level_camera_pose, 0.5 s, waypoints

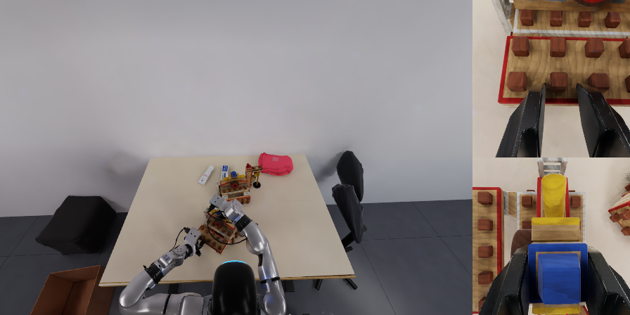R -72 837 429, -44 86 25, 50 1 86, 31. L -156 899 335, 42 63 66, 86 -3 -52, 24. Camera 1004, 0 72 70, 100 -1 0
R482709357456586525550501586031 L461725334542563566586497448024

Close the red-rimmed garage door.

R483713356458588522551503586000 L457735331540560569587498451025
